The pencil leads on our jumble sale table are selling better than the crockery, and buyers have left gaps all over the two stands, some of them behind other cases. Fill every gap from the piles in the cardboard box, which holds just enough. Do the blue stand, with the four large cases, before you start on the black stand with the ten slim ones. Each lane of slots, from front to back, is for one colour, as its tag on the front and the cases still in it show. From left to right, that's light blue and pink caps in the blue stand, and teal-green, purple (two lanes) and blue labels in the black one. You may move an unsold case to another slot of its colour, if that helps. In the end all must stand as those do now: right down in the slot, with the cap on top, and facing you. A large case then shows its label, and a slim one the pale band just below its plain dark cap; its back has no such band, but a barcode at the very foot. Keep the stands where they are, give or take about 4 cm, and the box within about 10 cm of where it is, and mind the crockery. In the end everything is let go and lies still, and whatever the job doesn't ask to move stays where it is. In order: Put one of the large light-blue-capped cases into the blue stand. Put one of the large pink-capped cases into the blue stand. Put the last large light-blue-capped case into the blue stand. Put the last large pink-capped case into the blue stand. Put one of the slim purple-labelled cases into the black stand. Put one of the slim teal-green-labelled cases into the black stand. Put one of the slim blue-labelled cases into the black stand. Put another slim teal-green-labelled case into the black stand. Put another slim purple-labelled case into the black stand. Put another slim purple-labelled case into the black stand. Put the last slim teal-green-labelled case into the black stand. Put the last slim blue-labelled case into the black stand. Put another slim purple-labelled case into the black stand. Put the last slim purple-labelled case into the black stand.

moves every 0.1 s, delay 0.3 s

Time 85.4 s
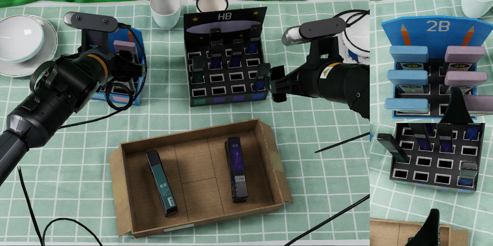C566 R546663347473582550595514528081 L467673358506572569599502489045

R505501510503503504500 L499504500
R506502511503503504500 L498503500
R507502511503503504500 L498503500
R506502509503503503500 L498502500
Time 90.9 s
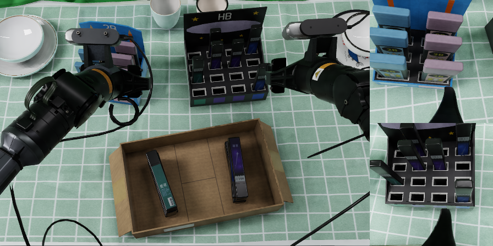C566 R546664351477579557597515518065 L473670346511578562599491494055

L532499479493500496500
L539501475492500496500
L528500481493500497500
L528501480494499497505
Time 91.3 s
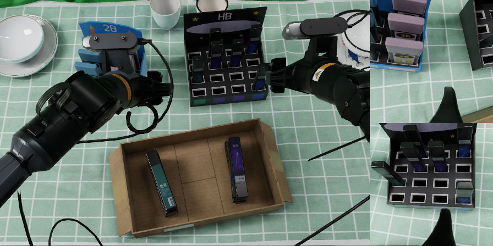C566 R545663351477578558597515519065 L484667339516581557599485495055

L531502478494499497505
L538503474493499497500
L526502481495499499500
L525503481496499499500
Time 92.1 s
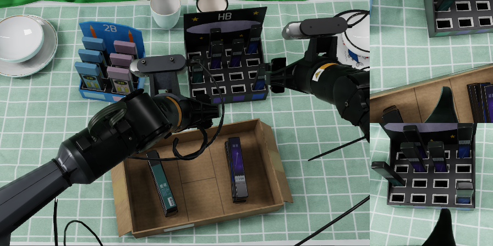C566 R545663351477578559597515519065 L504669327521585548597477498059

L525505476497499500500
L529505472497499500500
L522504478
L518503481498499501505
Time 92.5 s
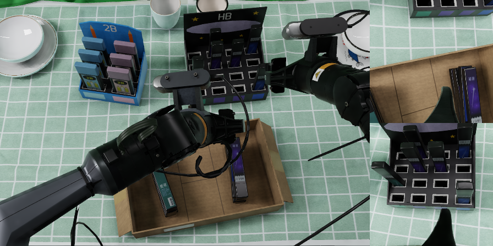C566 R545663351477578559597515519065 L514670320522587545597476500059

L515503483499499501505
L514503483499499501500
L512502484
L510501487499499501500
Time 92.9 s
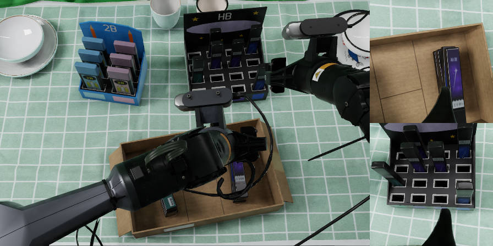C566 R545663351477578559597515519065 L522672313522588543597475501062

L508501489
L504500493
L503500493
L503500493499500501500
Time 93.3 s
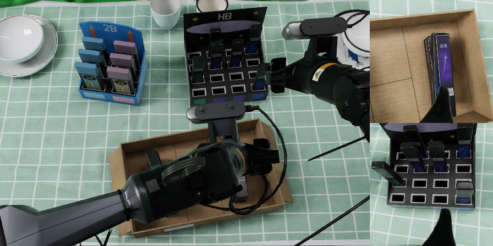C566 R545663351477578559597515519065 L526673309522588542597475502064

L504500492
L505500491
L504500492
L502499494
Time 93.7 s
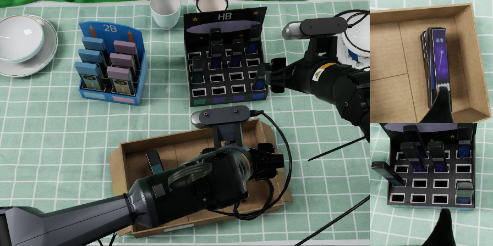C566 R545663351477578559597515519065 L528674307522588542597475503064

L500499497
L499499498
L499499498
L499498498
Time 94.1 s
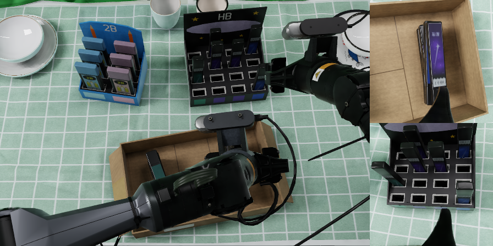C566 R545663351477578559597515519065 L529674305522588542597474503064

L499499498
hold
hold
hold
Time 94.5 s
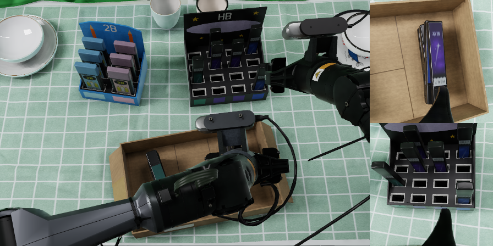C566 R545663351477578559597515519065 L529674305522588542597475503064

hold
L500504503500499501496
L500508507499499502500
R497498501500500498500 L500519515498498505482
R495496502500499496500 L498528523498496508484
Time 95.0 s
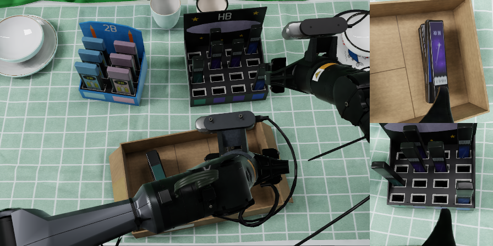C566 R545663351477578559597515519065 L529674305521588542597476503063

R495496502500500497500 L497524519498497506492
R492494504500500493500 L496527519497497507494
R489491506500501489500 L495528521497497508495
R489490506500502488500 L496528520497497508500
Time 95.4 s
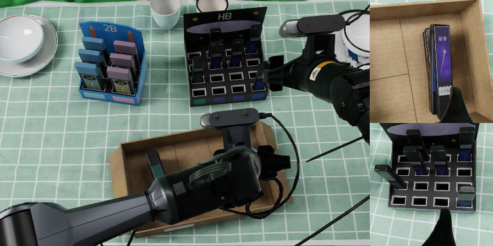C566 R544661351478577560597513519065 L529680309515590541598481506045

R489482509503505487500 L495529515496497508500
R489476512506508486500 L495528511496497508500
R491478511506508489500 L496522507496498507500
R493475510508509491500 L497518503496498505500
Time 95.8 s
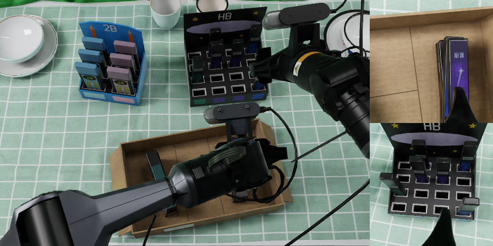C566 R540656354485577563598503520065 L529690315507592539599489509040

R493472510510510491500 L497514501497499504500
R494474508509509493500 L498511501498499503500
R494472507511510494500 L498510501
R493469506512510496500 L498509501
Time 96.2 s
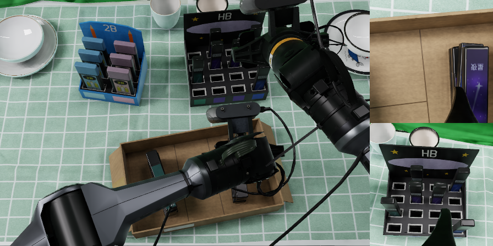C566 R535647357498571571599490512065 L528697317499593536599497511040

R496475504510509497500 L499506501
R498482503507507498500 L498504501
R502492501503505498500 L497504501
R503499501501504498500 L497503501
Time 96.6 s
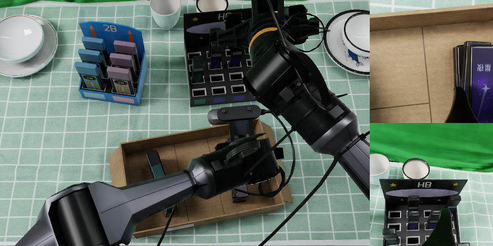C566 R530636360507560580599484503065 L528700317496594535599500512040

R504503500499503498500 L497503501
R503504501499502498500 L497503501
R503504500499502498500 L498502501
R503504500
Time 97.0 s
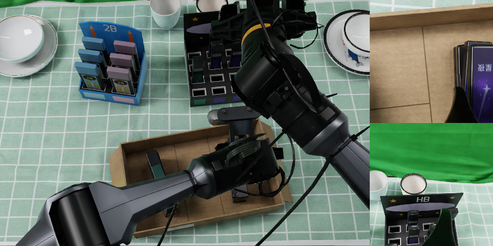C566 R529631360510555583599484498065 L528700317496594535599500512040

R503503500 L500500500499500499460
R502502500 L501500500499500499460
L501500499499500499474
L501499499500500499479
